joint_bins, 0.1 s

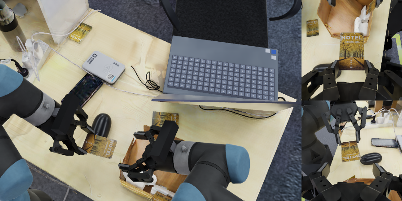R joints -190 -115 146 -99 -35 -111, 246 50 174, -9 84 -54, 100 5 -8, 85. L joints -207 -135 155 -129 -114 49, 227 176 149, 10 -50 -86, -98 -18 -1, 49. Camera 12 -120 984, 42 20 -88, 43 -90 0

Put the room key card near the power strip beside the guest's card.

129 132 127 129 130 118 255 128 128 128 128 128 128 118
